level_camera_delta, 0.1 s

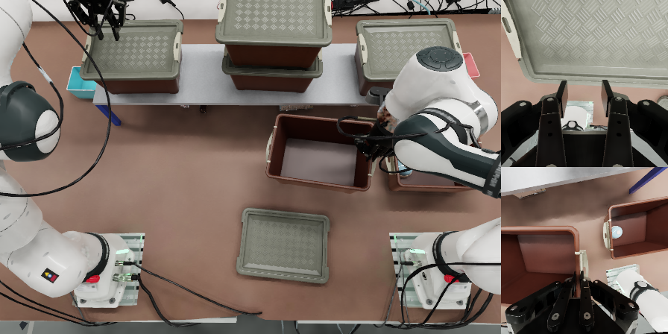R 310 772 290, 2 99 -12, 98 -4 -20, 11. L -404 646 604, -8 95 -30, 100 8 -1, 40. Camera 1036, -2 95 32, 100 3 0

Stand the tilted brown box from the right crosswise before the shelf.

R440548537497486509489 L500500500500500500499
